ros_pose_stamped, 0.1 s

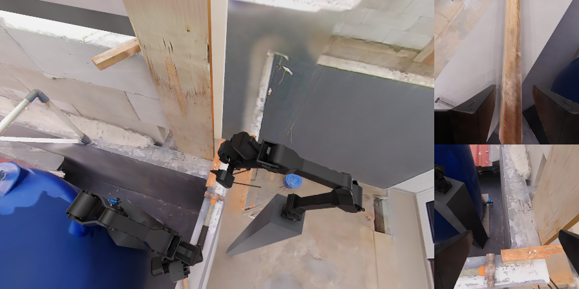R 143 -56 287, 31 69 -65, 92 -40 1, 86. L -194 100 27, -44 -9 -89, -22 97 1, 36. Camera -176 -35 975, 49 -3 -87, -5 -100 1
right_pose: {position: {x: 0.1426, y: -0.0563, z: 0.2866}, orientation: {x: -0.760, y: -0.500, z: -0.351, w: 0.224}}
right_gripper: {position: 0.0860}
left_pose: {position: {x: -0.1941, y: 0.1002, z: 0.0267}, orientation: {x: 0.110, y: -0.967, z: 0.023, w: 0.229}}
left_gripper: {position: 0.0362}

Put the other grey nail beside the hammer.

right_pose: {position: {x: 0.1426, y: -0.0563, z: 0.2867}, orientation: {x: -0.760, y: -0.500, z: -0.351, w: 0.224}}
left_pose: {position: {x: -0.1800, y: 0.1065, z: 0.0672}, orientation: {x: 0.127, y: -0.964, z: 0.025, w: 0.232}}
left_gripper: {position: 0.0361}
